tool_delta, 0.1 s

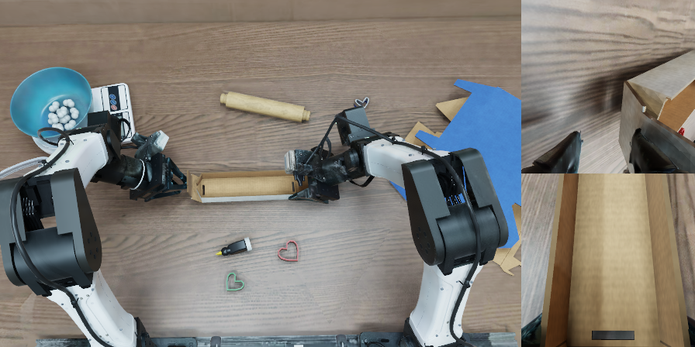R 59 884 310, -75 66 -7, -8 2 100, 55. L -174 857 298, 68 73 2, 73 -68 10, 28. Camera 900, -1 93 36, 100 1 0

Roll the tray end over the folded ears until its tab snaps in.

R500501499499500501497 L501500490502503503499
